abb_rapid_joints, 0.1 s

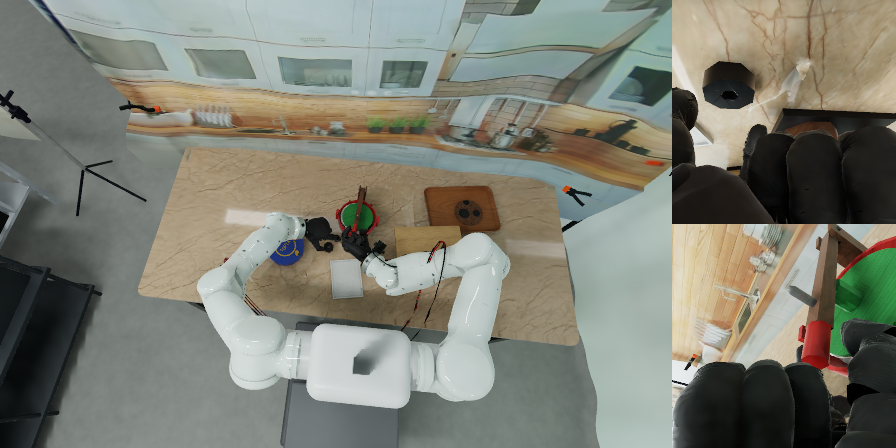R joints -4 -71 -53 -102 -115 21 44, 462 13 154, 95 -10 -30, -11 -99 0, 29, tips -30 -114 187, -11 -157 200, -24 -119 108, -11 -113 98, 0 -120 88. L joints 50 -51 -26 -64 71 -43 16, 443 115 39, -23 -19 -96, 64 -77 0, 47, tips -54 123 202, -42 175 198, -32 128 106, -16 126 95, -5 130 83. Camera -38 54 1332, 40 2 -92, 9 -100 1
T_ROB_R: MoveAbsJ [-4.1,-71.2,-53.2,-101.9,-115.2,21.4,44.2], vmax, fine, tool0;
T_ROB_R: g_MoveTo 29.2;
T_ROB_R: Set_thumb [-29.6,-113.9,187.4];
T_ROB_R: Set_index [-11.4,-156.6,200.3];
T_ROB_R: Set_middle [-24.1,-118.8,108.2];
T_ROB_R: Set_ring [-11.1,-113.1,98.1];
T_ROB_R: Set_little [0.0,-120.1,88.2];
T_ROB_L: MoveAbsJ [49.9,-51.4,-25.6,-64.1,70.7,-43.0,16.4], vmax, fine, tool0;
T_ROB_L: g_MoveTo 46.6;
T_ROB_L: Set_thumb [-54.2,123.3,201.8];
T_ROB_L: Set_index [-42.0,175.4,197.7];
T_ROB_L: Set_middle [-32.1,128.0,105.6];
T_ROB_L: Set_ring [-15.7,126.0,95.0];
T_ROB_L: Set_little [-5.2,130.3,83.2];

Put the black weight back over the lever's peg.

T_ROB_R: MoveAbsJ [-4.2,-71.2,-53.1,-102.1,-115.6,21.8,44.5], vmax, fine, tool0;
T_ROB_R: g_MoveTo 33.7;
T_ROB_R: Set_index [-11.9,-157.6,200.8];
T_ROB_L: MoveAbsJ [50.2,-53.9,-24.3,-59.3,73.6,-42.2,20.2], vmax, fine, tool0;
T_ROB_L: g_MoveTo 49.3;
T_ROB_L: Set_thumb [-54.0,123.3,201.9];
T_ROB_L: Set_index [-41.8,175.1,197.6];
